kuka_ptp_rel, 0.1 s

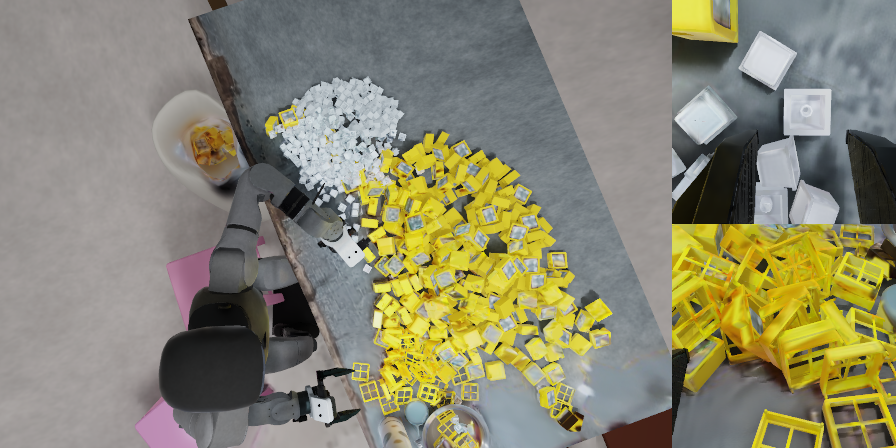R joints 29 -8 4 -47 6 23 6, 235 -145 128, 95 13 -28, 14 -99 2, 82. L joints -20 74 -27 -27 -46 61 -22, 211 189 40, 21 -26 -94, -76 -65 2, 29. Camera 197 158 1062, 0 9 -100, 100 1 0

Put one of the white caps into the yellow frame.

L: PTP_REL {A1 -0.14, A2 -0.73, A3 -0.63, A4 0.54, A5 0.67, A6 -0.22, A7 0.07}
L: GRIP(28.9)
